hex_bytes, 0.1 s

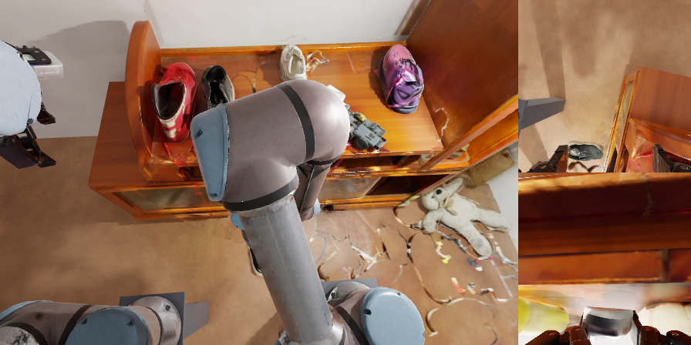R -5 733 439, 4 42 91, -100 0 4, 43. L -372 429 250, -4 100 -1, -28 0 96, 87. Camera 1420, 2 91 41, 100 -2 0

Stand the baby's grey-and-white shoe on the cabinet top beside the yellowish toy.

80380080A800800800F20800800800800800800000
